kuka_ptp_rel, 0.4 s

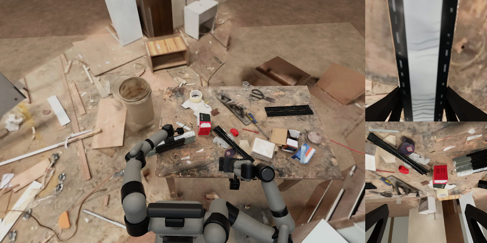R joints 49 79 110 -140 24 -66 -92, 274 -251 378, 54 2 -84, 1 100 3, 89. L joints -59 10 -68 -55 6 52 -55, 536 95 97, 0 -1 -100, -94 -34 0, 45. Camera -117 -41 1350, 55 3 -84, 2 -100 -2

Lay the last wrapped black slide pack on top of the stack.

L: PTP_REL {A1 0.25, A2 -0.12, A3 0.05, A4 0.29, A5 -0.39, A6 -0.41, A7 -0.07}
L: GRIP(64.4)
